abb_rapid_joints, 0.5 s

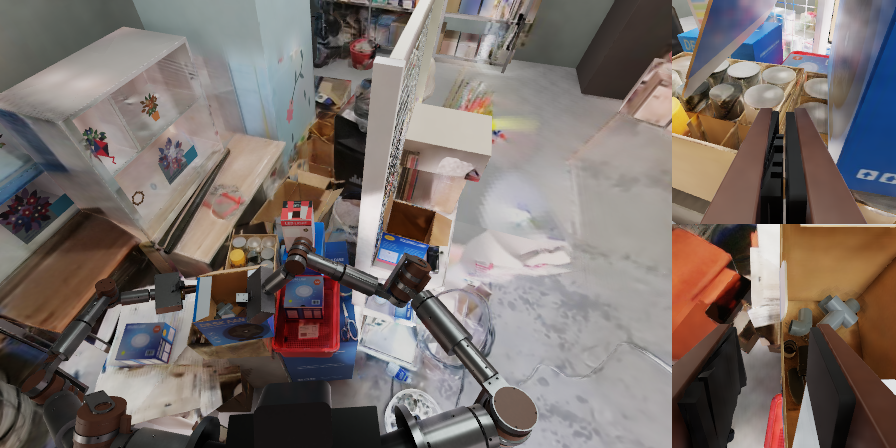R joints -9 102 33 -56 78 73 -23, 368 206 492, -6 64 -76, 100 10 0, 26. L joints 49 34 -42 -58 -147 63 98, 548 441 311, 28 -91 -31, -96 -29 -1, 2. Camera -72 -57 1453, 62 -4 -78, -6 -100 0
T_ROB_R: MoveAbsJ [-9.3,101.5,32.6,-56.4,77.7,73.4,-23.1], vmax, fine, tool0;
T_ROB_R: g_MoveTo 26.3;
T_ROB_L: MoveAbsJ [49.2,34.2,-42.2,-58.5,-147.4,63.0,97.5], vmax, fine, tool0;
T_ROB_L: g_MoveTo 1.7;

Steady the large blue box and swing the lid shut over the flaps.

T_ROB_R: MoveAbsJ [-9.5,103.7,32.5,-53.2,76.9,72.3,-24.2], vmax, fine, tool0;
T_ROB_L: MoveAbsJ [50.9,34.9,-44.2,-59.1,-146.5,62.5,97.4], vmax, fine, tool0;
T_ROB_L: g_MoveTo 0.7;
